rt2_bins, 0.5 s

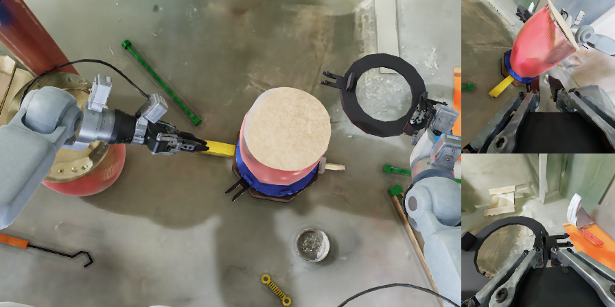R 581 -303 161, 85 -2 -52, -6 -100 -6, 7. L 380 142 219, 8 -90 -44, -64 -38 67, 18. Camera 133 39 1247, 23 4 -97, 18 -98 0

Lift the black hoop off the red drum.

0 122 117 78 119 125 108 255 119 123 138 105 147 154 211
